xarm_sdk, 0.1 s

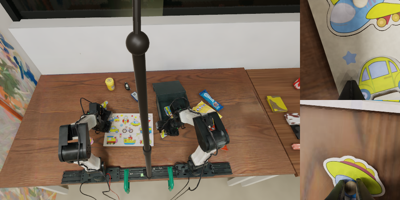R 226 -118 19, 0 39 -92, 100 5 2, 11. L 274 241 20, 25 -16 -95, -31 -95 8, 0. Camera -199 1 997, 56 -3 -82, -5 -100 0
right.set_servo_cartesian([226.4, -118.0, 18.6, 178.7, -22.8, 93.5])
right.set_gripper_position(108)
left.set_servo_cartesian([273.6, 240.9, 20.1, 175.4, -17.0, -17.1])
left.set_gripper_position(0)

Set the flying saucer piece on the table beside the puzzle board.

right.set_servo_cartesian([226.5, -117.8, 18.4, 178.8, -22.9, 93.5])
right.set_gripper_position(0)
left.set_servo_cartesian([263.8, 240.9, 13.2, 174.9, -14.9, -16.9])
